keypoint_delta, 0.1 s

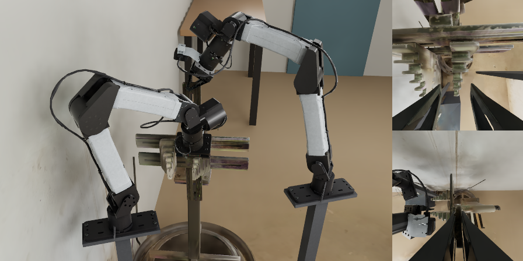R -19 514 1133, -55 83 9, 10 -4 99, 12. L -5 693 1010, 4 86 51, 99 2 -10, 51. Camera 1763, 0 51 86, 100 0 0

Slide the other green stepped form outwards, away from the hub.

R500500500500500504499500496 L511517512506498503497499502
